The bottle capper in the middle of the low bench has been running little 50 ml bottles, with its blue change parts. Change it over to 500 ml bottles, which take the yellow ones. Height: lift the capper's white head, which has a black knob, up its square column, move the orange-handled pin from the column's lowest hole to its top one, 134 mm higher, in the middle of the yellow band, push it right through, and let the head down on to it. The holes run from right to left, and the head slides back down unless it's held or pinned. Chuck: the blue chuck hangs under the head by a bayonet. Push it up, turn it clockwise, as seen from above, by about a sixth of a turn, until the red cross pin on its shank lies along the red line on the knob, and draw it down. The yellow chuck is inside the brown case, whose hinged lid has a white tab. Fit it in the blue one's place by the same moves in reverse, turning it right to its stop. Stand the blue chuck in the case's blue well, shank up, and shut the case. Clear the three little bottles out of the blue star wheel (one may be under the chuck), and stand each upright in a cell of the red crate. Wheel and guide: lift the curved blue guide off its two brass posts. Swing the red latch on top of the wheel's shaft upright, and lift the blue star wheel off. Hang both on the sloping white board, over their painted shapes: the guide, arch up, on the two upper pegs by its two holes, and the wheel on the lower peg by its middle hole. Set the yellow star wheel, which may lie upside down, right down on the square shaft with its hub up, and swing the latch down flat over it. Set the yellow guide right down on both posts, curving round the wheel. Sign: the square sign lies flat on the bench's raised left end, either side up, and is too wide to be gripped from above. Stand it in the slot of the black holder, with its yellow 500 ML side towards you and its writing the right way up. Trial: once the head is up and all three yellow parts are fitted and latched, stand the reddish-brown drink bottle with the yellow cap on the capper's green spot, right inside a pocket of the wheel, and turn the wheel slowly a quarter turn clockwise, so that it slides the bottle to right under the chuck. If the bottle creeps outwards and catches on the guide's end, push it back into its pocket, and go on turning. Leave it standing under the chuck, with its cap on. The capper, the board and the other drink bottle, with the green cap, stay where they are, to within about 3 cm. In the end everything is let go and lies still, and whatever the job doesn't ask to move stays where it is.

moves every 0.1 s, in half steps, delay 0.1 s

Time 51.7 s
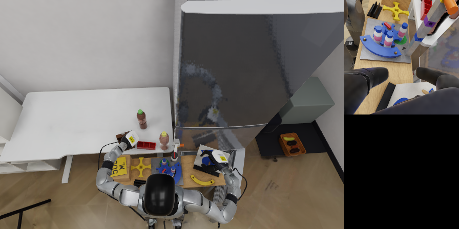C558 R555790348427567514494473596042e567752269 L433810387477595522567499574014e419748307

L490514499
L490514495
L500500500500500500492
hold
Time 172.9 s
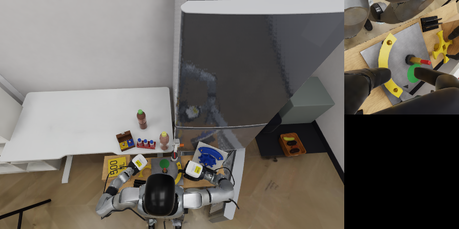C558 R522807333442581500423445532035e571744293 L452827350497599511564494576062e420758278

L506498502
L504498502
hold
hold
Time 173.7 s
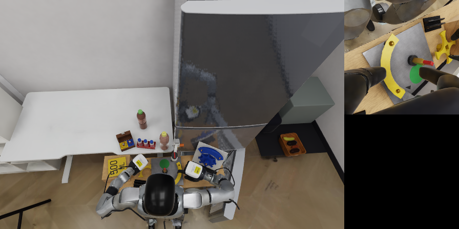C558 R522809331445584498421449534060e572743291 L453827350498599511565493576062e421759278

R477538449482502471508
R479538449482504471505
R481536451484502473500
R488526461489502481500
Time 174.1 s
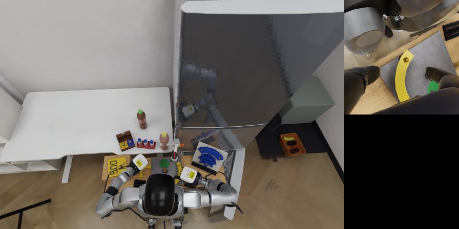C558 R520816322461591490414468540071e573739287 L453827350498599511565493576062e421759278

R493528474493500488500
R497532486496500494500
R497534488
R503534486498498494500
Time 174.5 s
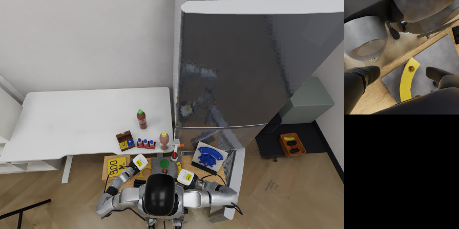C558 R518821319466593487413474543071e573740286 L453827350498599511565493576062e421759278

R503528486498498496500
R501524486
R501522486
R499520486
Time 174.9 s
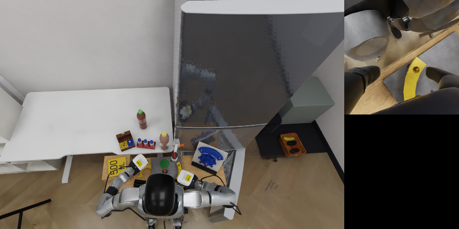C558 R519825319467593487413476544072e572743287 L453827350498599511565493576062e421759278

R499522484498496496500
R499516484
R501510486
R499506486
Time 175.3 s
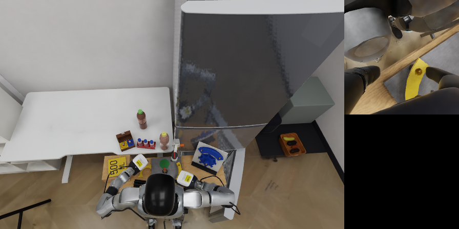C558 R519827319468594486413476543072e572745287 L453827350498599511565493576062e421759278

R499506486
R499506488
R499504486
R499504490
R500502492
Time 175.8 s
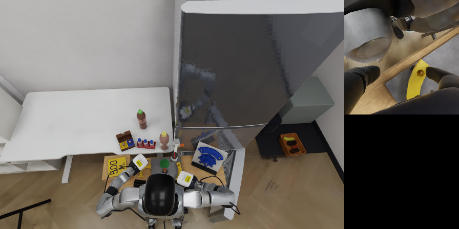C558 R519828318469594486413477543072e571745287 L453827350498599511565493576062e421759278

hold
hold
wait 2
R498506500
R498512500
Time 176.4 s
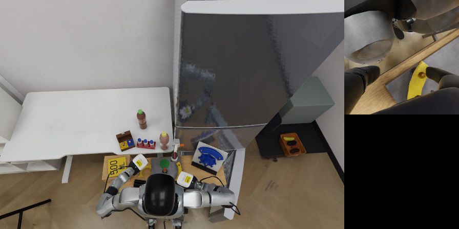C558 R519828317469594485412477542072e571745287 L453827350498599511565493576062e421759278

R500510500
R502512502
R498514502
R498518502
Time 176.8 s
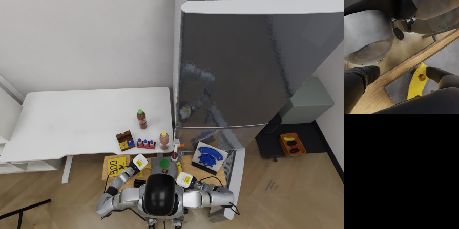C558 R518830317469594485412477542072e571747287 L453827350498599511565493576062e421759278

R500518502
R502518502
R502518502
R500518502
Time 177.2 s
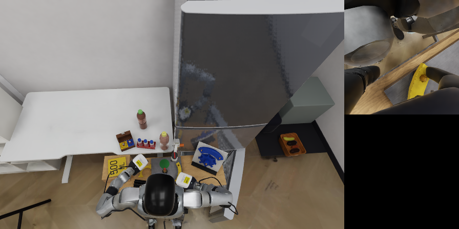C558 R518833317469594485412477542072e570749287 L453827350498599511565493576062e421759278

R498518504
R502514502
R500500500500500500500
hold
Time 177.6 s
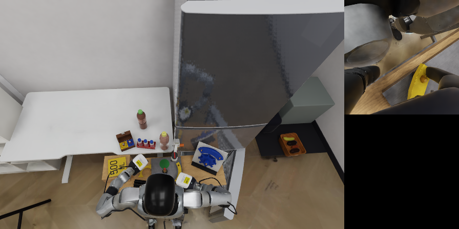C558 R517833317466593486413475542072e569751288 L453827350498599511565493576062e421759278

hold
hold
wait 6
L498512500
L498522500
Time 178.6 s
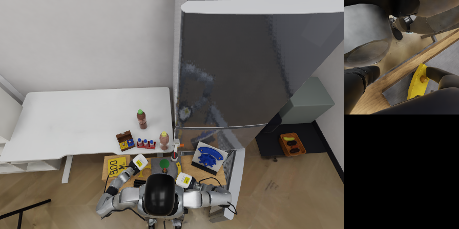C558 R517833317467593486413476542072e569751288 L453827350498599511565493576062e421759278

L498528500
L500520500
L500516500
L500516502
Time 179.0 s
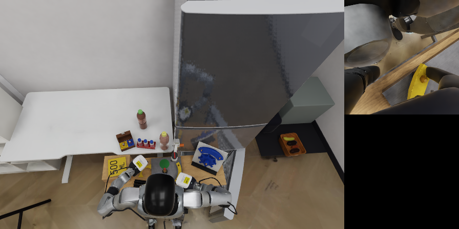C558 R517833317467593486413476542072e569751288 L453831349497599511565494576062e422760279

L500518504
L500518502
L500516502
L500510502
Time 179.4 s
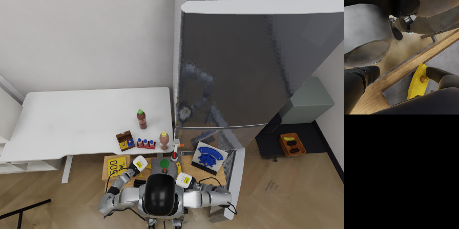C558 R517833317467593486413476542072e569751288 L452834349498599511565493576062e423761279

L502504502
hold
L504498502
L504498502500500498460
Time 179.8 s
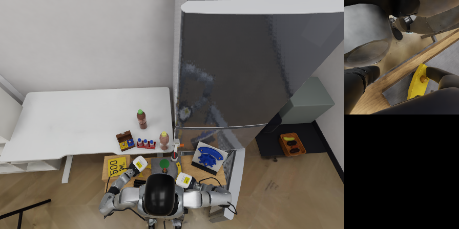C558 R517833317467593486413476542072e569751288 L452835349497599511565494576062e423762280

L504498502500500498460
L504500502500500500460
L500500502500500500461
L500500502500500500461
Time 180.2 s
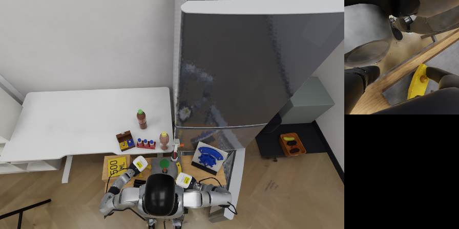C558 R517833317467593486413476542072e569750288 L453835350498599511565493576046e423762280

L500500502500500500461
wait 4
R502476496500500504500 L504470496494500496490
R502450494 L510442493487500491490
R501428476499500520500 L519432489479500481490
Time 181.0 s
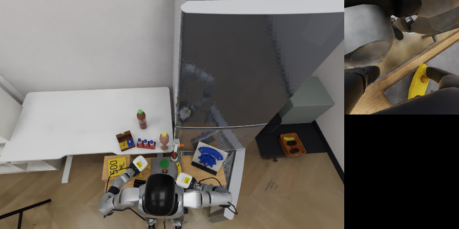C558 R518832317468594485412477542072e570749287 L452833349498600508565495576046e422761280

R494420468500504536500 L526440491475500475490
R496442472500504532500 L521464489479500479490
R497444476500504532500 L521466489477500477490
R497442474500504536500 L521462487473498475490
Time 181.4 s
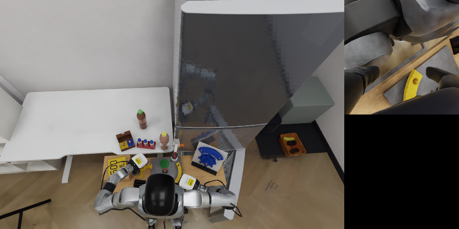C558 R518821312454588486417464543072e572744285 L456825347509599495565498576046e418756283

R495432474498506542500 L521456485466498472490
R493428478496506542500 L525454483464498468490
R489424487496506544500 L525454483464498468490
R487422491496508544500 L525456481464498468490
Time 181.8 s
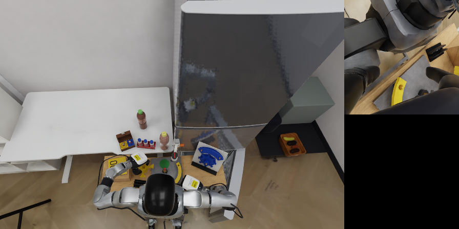C558 R515811309435575487429446545072e572743284 L460819344523594477565503576046e417754288

R486422499496510544481 L527456476462500468490
R484420507496510542481 L527454478462498468490
R483420517498512544492 L525454481464498468490
R479418525496514544500e497512482 L523454481464498468490
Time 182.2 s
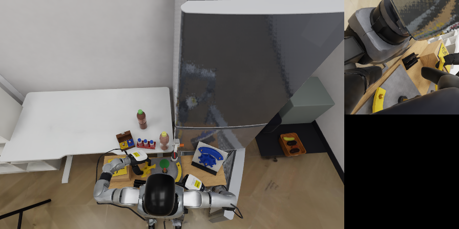C558 R511798309418556488446431548060e572744283 L465812340538582457566509575046e417753294

R478416535499514546500 L523454483464498468490
R478414543500514544500 L527452482464498468490
R486438535504510530500 L520464491477498475490
R484444539502512528500 L518466493479498477490
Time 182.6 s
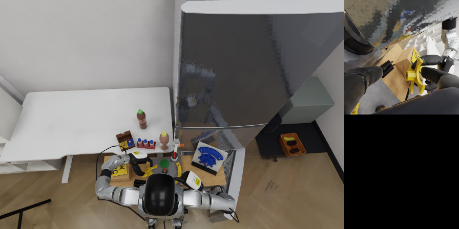C558 R507786313407535494467422553060e571747280 L469806335549564441567515573046e418753299

R478442545500514532500 L516466493479498477490
R478446541498512530500 L516466495481498479490
R462462532499510522500e483532485 L516466495481496479490
R441478525499508518500e475544479 L516466495479498477490
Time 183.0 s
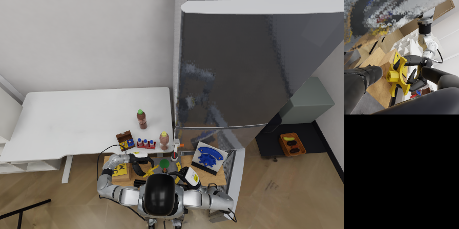C558 R502779319402521499481418555060e569750281 L472802333555550434569517571046e420754301

R433480526501508516500 L518466495479496477490
R463486522503504510500 L518462495475496475490
R489490511 L520458491471498474490
R502492506 L523454489466498470490
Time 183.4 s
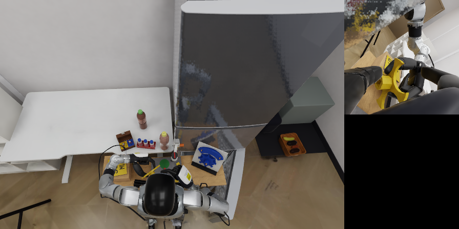C558 R492777322401515501488417555060e566757278 L475796330561533428571519568046e421755302

R504492504e495504486 L523454489466496468490
R504492504e495506484 L521454489466496468490
R504490504 L523454487464498470490
R502494502 L521456485464498470490
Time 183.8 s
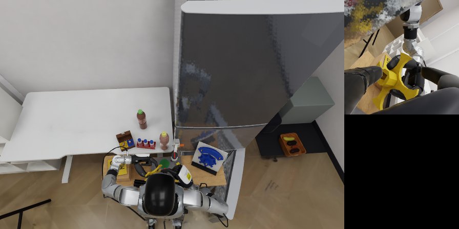C558 R492776322401514502490418556060e565758277 L480789327564507424574520564046e424758302

L519460487469498474490
L516468491477498477490
L514472493481500481490
L512476493483500483490
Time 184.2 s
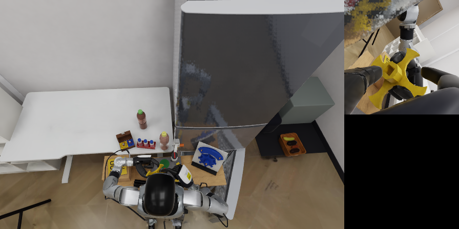C558 R493776323401513502490417555060e565758277 L483783324564485425576521561046e425760301

L510478493485500485490
Re495504488 L508480494485498487490
Re493506486 L508480494487498487490
L510480493487500487490
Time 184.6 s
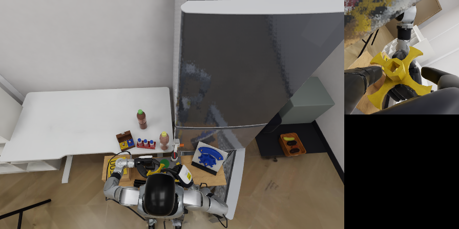C558 R492776323401513502491417555060e565758276 L485780323563474427578521560046e425761300

L508482498489500489490
L506486500492500492490
L502492500496498494490
L500494500
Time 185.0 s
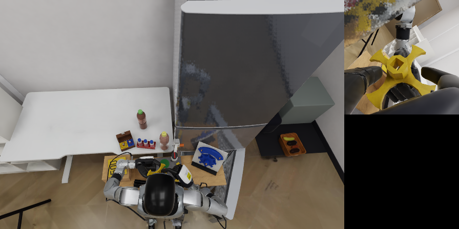C558 R492776323401513502490417555060e564758275 L486778322562467428579521558046e426762299

L500496502
L500494502
L500496502
L500496502
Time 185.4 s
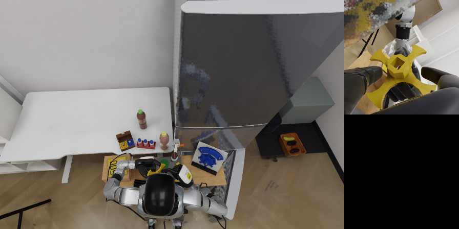C558 R493776323401513502490417555060e564758275 L487778322562466429578521558046e426762299

hold
hold
hold
R490502499
R484504497
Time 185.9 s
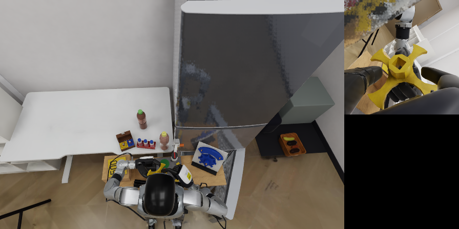C558 R492776323401513502490417555060e564759275 L487777322562466429578520559046e426762299

R480506495500500498500
R482504495
R482502495
R482500497
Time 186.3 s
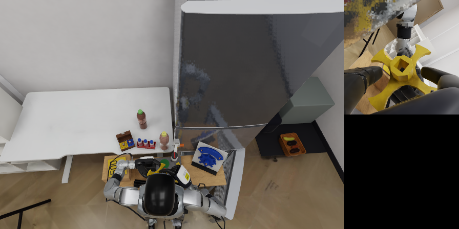C558 R490777322401514502489418556060e563760275 L486777322562466429578520559046e426762299

R482500497
R482500497
R488500497
R492498496
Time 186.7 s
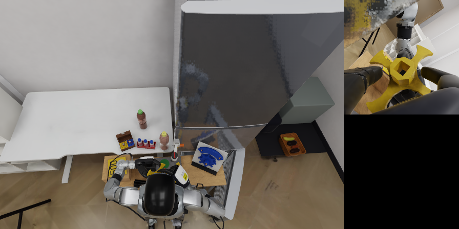C558 R487778322401514502489418556060e562761274 L486777322562466429578520559046e426762299

R496498496
R496498496
R496496496500500502460
R498496496500500502460
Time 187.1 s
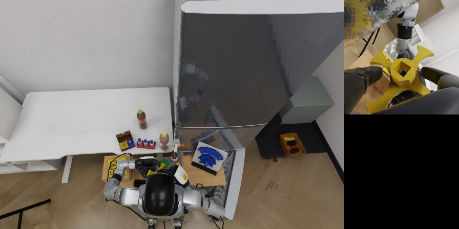C558 R487778322401514502489418556048e561761274 L487777322562466429578520559046e426762299

R498496498500500500469
R500500498498498500473
R500500498498498500473
R500500498498498500473
